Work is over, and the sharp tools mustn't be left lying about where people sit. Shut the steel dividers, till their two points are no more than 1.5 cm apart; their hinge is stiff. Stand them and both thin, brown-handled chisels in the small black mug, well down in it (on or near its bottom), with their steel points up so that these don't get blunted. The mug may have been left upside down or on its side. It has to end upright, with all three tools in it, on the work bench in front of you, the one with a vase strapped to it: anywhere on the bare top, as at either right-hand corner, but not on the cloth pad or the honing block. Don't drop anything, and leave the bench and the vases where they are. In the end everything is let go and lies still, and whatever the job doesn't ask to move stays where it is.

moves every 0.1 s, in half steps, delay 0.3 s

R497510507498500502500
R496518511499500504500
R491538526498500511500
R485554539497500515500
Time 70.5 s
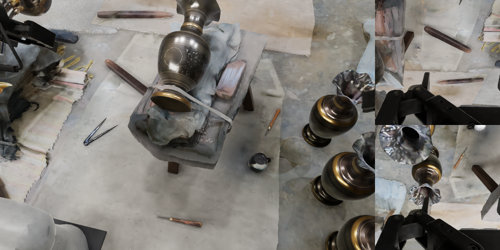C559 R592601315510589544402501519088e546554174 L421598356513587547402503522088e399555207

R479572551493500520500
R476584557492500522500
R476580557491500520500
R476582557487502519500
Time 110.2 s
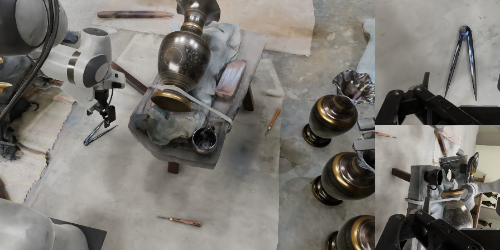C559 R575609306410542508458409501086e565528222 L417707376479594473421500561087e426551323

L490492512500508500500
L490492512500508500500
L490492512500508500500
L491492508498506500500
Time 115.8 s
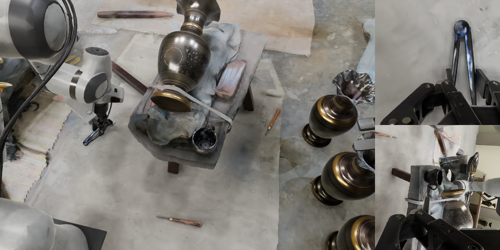C559 R575609306410542508458409501086e565528222 L412723376478594475424500565035e426562332

L504494497
L503494495
L501496494500500500465
L501498494498500500465
L499498494498500500468
L499500496500500500478
L499500496500500500484
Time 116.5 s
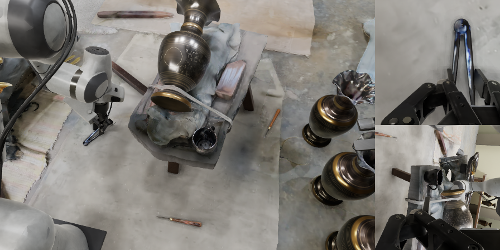C559 R575609306410542508458409501086e565528222 L413723376478594475424500565022e426562332

L500500498500500500484
L500500500500500500484
hold
hold
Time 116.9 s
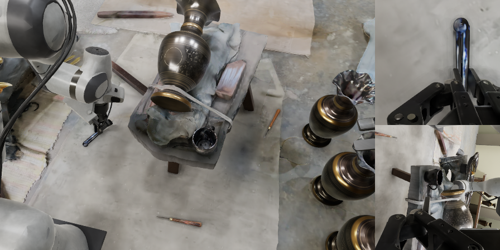C559 R575609306410542508458409501086e565528222 L413723375478594474424500565017e426561331

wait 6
L500492500
L500484500
L500466500
L500450498
L504426497
L508406497500498502490
L517386495504496501490
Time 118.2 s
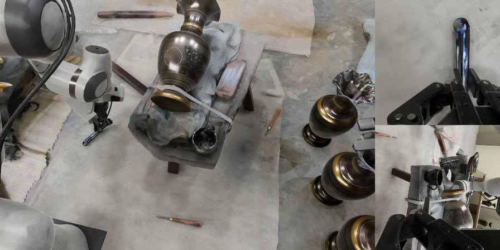C559 R575609306410542508458409501086e565528222 L413720376478594475424500565017e425559329

L524372496506494501490
L535360492511492502490
L543354490513488504490
L546350485515486503490
